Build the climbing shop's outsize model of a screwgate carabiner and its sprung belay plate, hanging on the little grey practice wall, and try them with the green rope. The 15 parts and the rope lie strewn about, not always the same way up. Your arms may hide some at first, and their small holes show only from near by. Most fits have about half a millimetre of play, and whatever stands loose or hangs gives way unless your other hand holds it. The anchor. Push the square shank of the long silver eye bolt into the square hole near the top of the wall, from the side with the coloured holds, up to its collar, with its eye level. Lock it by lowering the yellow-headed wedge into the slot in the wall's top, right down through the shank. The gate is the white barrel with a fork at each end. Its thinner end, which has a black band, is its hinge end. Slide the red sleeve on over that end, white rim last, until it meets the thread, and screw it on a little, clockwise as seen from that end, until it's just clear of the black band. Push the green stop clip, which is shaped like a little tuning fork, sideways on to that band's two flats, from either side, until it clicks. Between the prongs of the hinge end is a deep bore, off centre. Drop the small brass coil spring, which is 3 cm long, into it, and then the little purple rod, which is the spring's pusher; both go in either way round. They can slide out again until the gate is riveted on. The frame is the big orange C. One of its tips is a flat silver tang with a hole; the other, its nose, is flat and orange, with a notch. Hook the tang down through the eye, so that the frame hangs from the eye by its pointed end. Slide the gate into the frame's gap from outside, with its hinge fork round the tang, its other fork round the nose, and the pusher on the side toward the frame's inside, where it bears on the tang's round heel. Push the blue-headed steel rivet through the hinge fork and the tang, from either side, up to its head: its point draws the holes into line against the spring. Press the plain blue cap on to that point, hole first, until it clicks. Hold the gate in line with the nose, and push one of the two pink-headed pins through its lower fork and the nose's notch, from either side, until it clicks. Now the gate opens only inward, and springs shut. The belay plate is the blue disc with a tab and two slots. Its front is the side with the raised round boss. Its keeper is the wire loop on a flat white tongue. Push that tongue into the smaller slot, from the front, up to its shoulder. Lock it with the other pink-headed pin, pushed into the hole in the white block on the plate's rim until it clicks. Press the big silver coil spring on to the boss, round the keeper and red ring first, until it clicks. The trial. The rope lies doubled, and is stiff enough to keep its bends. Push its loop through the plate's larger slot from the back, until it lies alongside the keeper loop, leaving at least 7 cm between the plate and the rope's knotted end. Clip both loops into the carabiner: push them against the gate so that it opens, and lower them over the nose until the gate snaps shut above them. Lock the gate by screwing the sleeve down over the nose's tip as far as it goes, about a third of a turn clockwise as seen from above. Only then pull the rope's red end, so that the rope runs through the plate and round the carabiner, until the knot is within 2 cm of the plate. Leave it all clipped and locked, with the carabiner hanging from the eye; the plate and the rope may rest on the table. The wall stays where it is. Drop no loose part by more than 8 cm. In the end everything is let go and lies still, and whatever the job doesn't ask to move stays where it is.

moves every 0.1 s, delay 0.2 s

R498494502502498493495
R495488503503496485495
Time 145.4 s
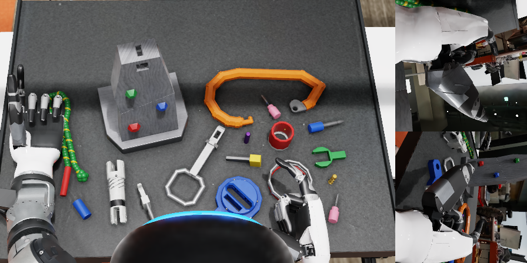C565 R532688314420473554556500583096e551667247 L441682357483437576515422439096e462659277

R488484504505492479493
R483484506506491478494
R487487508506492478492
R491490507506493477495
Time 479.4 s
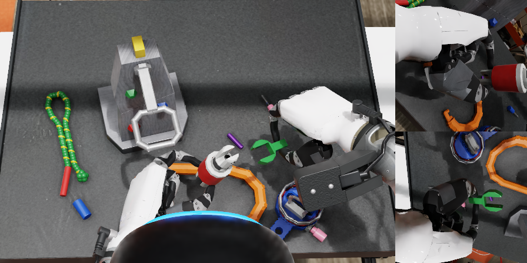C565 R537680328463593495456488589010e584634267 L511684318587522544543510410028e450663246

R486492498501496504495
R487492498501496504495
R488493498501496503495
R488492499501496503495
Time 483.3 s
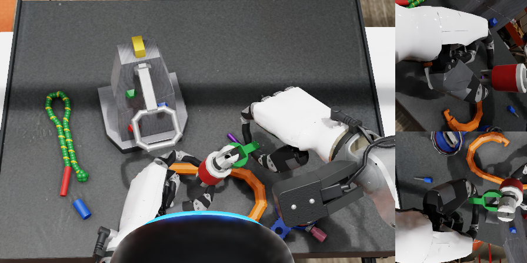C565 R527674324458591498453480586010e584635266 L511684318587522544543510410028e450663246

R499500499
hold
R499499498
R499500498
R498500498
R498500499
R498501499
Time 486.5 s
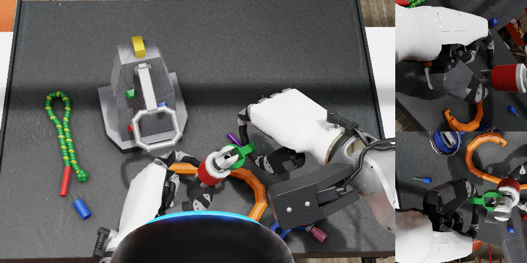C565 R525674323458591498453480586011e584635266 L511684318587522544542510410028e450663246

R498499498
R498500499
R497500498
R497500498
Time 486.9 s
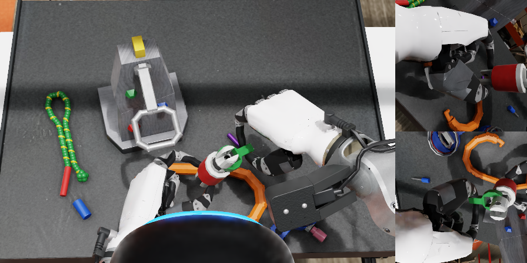C565 R525673323458591498454480586010e584636266 L511684318587522544542510410028e450663246

R497500498
R496500497
R496499497
R496499498
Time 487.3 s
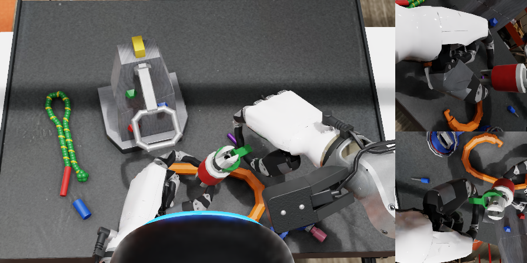C565 R524673322458591498454480587010e584636266 L511684318587522544543510410028e450663246

R496499498
R496500498
R496500498
R496500497
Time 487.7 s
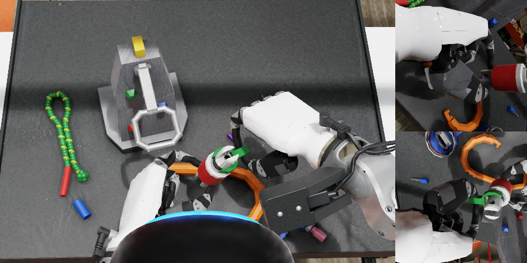C565 R523673322458591498454481587010e583636266 L511684318587522544542510410028e450663246

R496499497
R496499498
R496500498
R497500498
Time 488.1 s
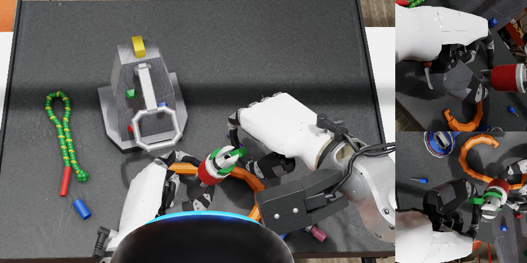C565 R522673321458591498454481587011e583636266 L511684318587522544542510410028e450663246

R497500498
R497500498
R497500498
R497500498
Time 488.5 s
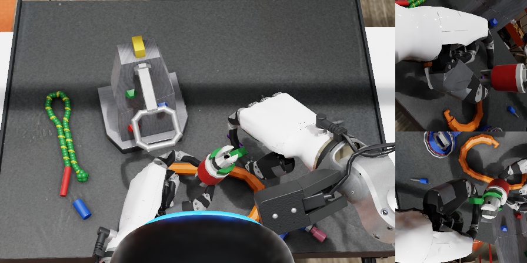C565 R522673321458591498454481587011e583636266 L511684318587522544543510410028e450663246

R497500498
R497500498
R497500498
R497500498500499500523
R498500499500499500523
R498499499500499501514
R503499505500502500505
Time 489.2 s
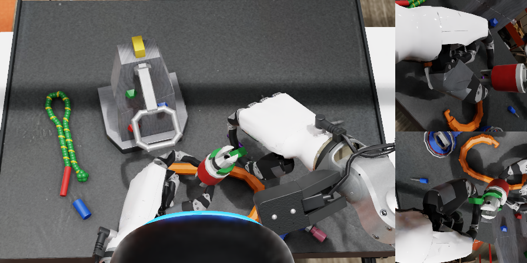C565 R521673320458591496452481586021e583636266 L511684318587522544543510410028e450663246

R504499505
R504499505
R504499505
R504499504
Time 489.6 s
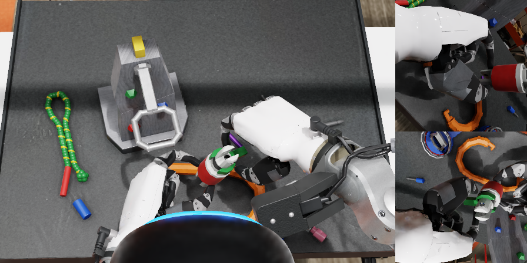C565 R520673320458591496451481585022e583636267 L511684318587522544543510410028e450663246

R504499504
R504499505
R504499505
R504499504
R504499505
R504499505
R504499504
R504499504
R504499504
R504499505
R504499505
R504499504
R504499504
R504499504
R504499504
R504499504
R504499504
R504500504
R503500503
R502500502
R502500502
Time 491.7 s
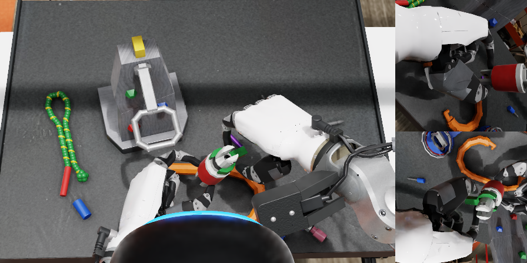C565 R521673320458591497452481586023e583636267 L511684318587522544543510410028e450663246

R501500501
R501500501
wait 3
R504494501
R506488501
R507484500
R506483499
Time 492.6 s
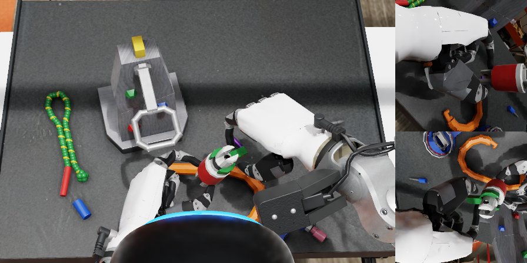C565 R522672321458591498453481586023e583636266 L511684318587522544543510410028e450663246

R510496502499506502500 L486501495497506496490
R514509506498514503500 L472502490494512493490
R511511506499512502500 L475500493495509493490
R509512508499514501500 L479495495496509491490
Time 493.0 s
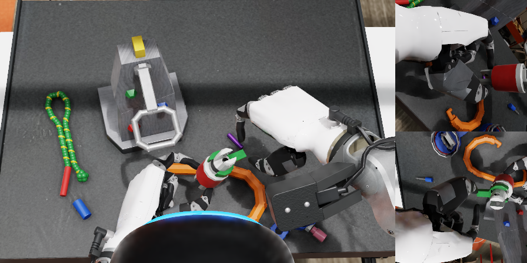C565 R526670322457590498460482590023e585634265 L507686315590522536536506407028e447661246

R510515509499516501500 L480496493494512489490
R512522509498520502496 L475500490492515489490
R513524509497521501500 L477499491492515488490
R511523510498521501500 L482499491492515488490
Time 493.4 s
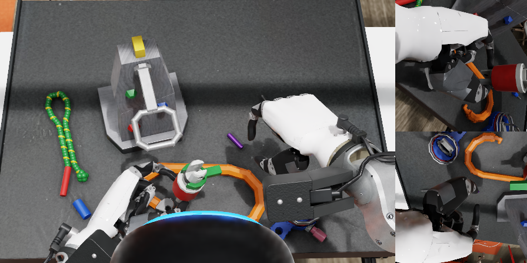C565 R529674324454589505478484596023e583638264 L501686311597514520521494402028e440656245

R510524509497521501500 L485499492492515489490
R508523509498521501500 L491500491492515489490
R508524509497521500500 L496501491491514490490
R508524510498522500500 L498501495494508493490
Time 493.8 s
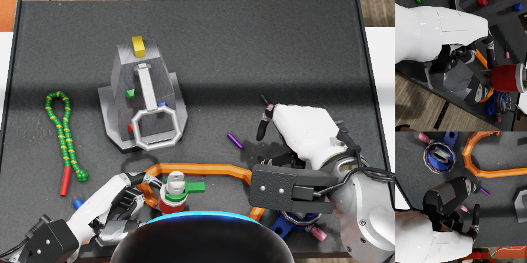C565 R531682328453587513504488599023e579645264 L498687306600502499499483401028e439655248

R508523510498522500500 L496500499497503497490
R506523510498521500500 L495499503
R505522510498521499500 L495498504
R503522510497521499500 L495499505
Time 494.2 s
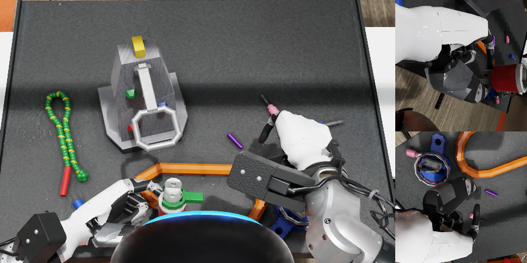C565 R532690331454586521530493595023e571653266 L499687304599496490489478403028e440655250

R502522510497521499500 L495498505
R501521509498519499500 L495498505
R501517508499517499500 L496498505
R501512508500514498500 L495498505
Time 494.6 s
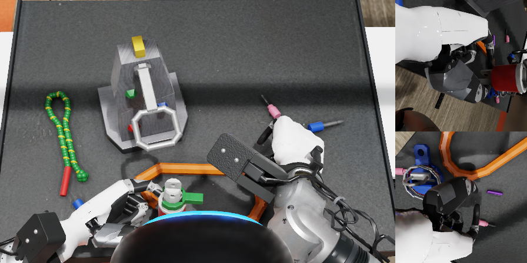C565 R531699334458587527553499585023e561659269 L499687304599496490489478403028e440655250

R500509508500510498500 L495498505
R498506506501507498500 L495498505
R496504506501506498500 L495498505
R493503506501505498500 L495498505
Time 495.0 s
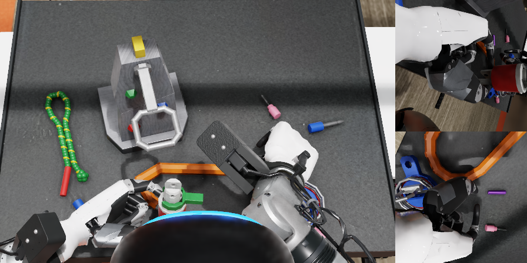C565 R532703336462587531566501576023e552662269 L499687304599496490489478403028e440655250

R494503506501505498500 L496499505
R494504505501504498500 L497499504
R495500505502502498500 L499499502
R494497505502499498500
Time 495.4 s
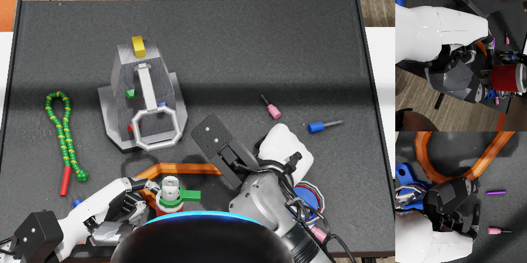C565 R532706337465588533573503568023e547662270 L498687305599495491490478403028e440655250

R495495505503497498500
R494495504503497498500e495501498
R492495503503497499500e494501498
R494495502502497498500
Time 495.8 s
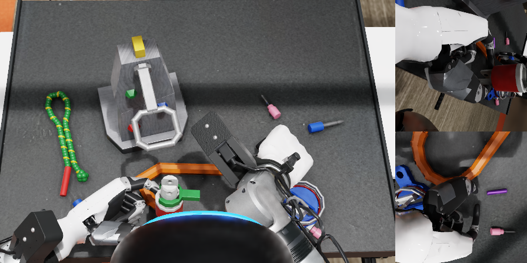C565 R532707337466588534575503567023e545663270 L498687305599495491490478403028e440655250

R494496502502497498500
R493496502502496498500
R494496502502496498500
R493496502502496498500
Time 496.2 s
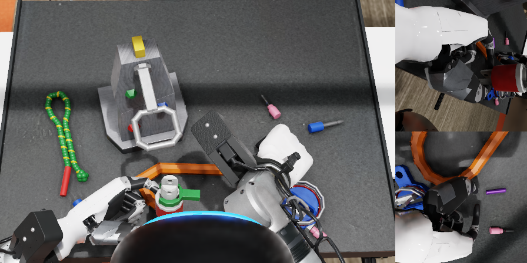C565 R532706337466588534575503566023e544663270 L498687305599495491490478403028e440655250

R492496502502496498500
R491496502502496498500
R492496502502496498500
R492496502502496498500
R491495502503496498500
R491495502503496498500
R492495502503496498500
R491495503502496499500
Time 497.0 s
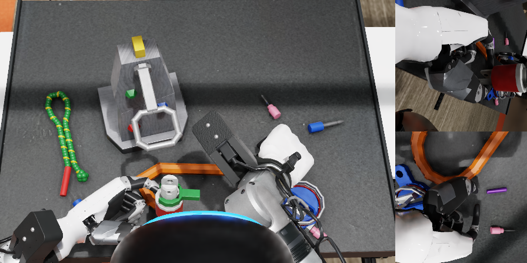C565 R532707337467588534575503566023e544663270 L498687305599495491490478403028e440655250

R491495502502496499500
R491496502502496499500
R491495502502496498500
R491495502503496498500
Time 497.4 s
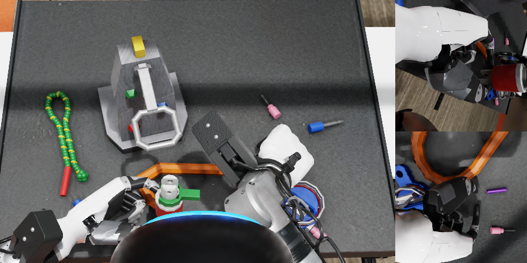C565 R532707337466588534575503566023e544663270 L498687305599495491490478403028e440655250

R491495502502496498500
R491495503503496498500
R491495503503496499500
R491495503503496499500
R492495502502496499500
R492496502502497498500
R492496501502497498500
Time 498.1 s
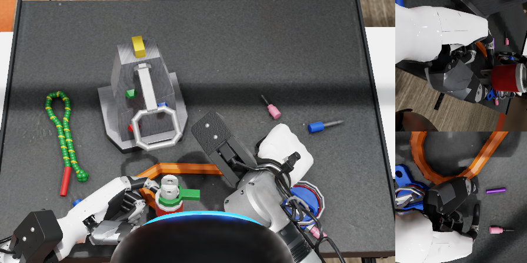C565 R532706338466588534575503566023e544663270 L498687305599495491490478403028e440655250

R492496502502497498500
R494495502502497498500
R494496502502496498500
R493495503502496498500
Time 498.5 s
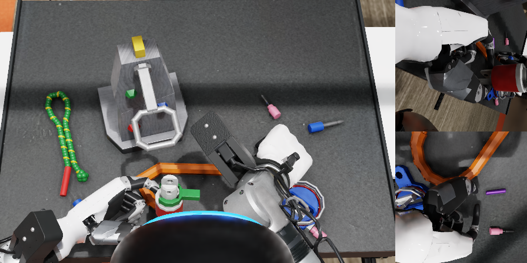C565 R532707337466588534575503566023e544663270 L498687305599495491490478403028e440655250

R492495503503496498500
R491495503503496499500
R492495503503496499500
R491495502502496499500
